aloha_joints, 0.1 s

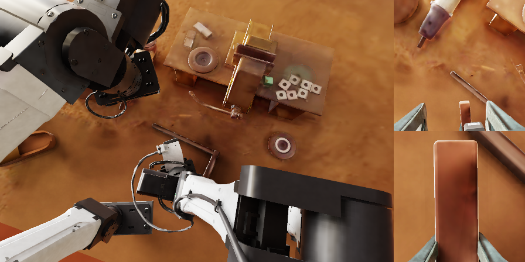R joints 76 112 42 -2 22 55, 141 71 41, 42 18 -89, 31 -95 -4, 30. L joints -29 80 77 -69 -16 -41, 281 128 306, 39 11 -92, 25 -97 -1, 49. Camera 82 11 650, 27 -2 -96, -4 -100 1
[-0.506, 1.404, 1.338, -1.202, -0.288, -0.723, 0.50, 1.325, 1.955, 0.726, -0.040, 0.376, 0.961, 0.30]

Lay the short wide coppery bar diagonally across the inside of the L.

[-0.506, 1.404, 1.338, -1.202, -0.288, -0.723, 0.51, 1.304, 2.003, 0.670, 0.018, 0.353, 0.931, 0.00]
